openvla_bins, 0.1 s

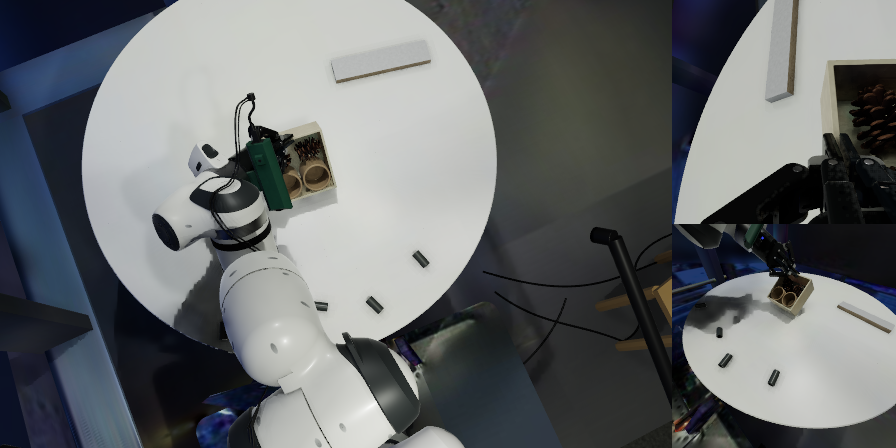R -98 -166 1157, 50 -53 68, 23 84 49, 6. Camera 1212, 0 -25 -97

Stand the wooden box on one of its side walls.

128 130 125 143 123 129 0
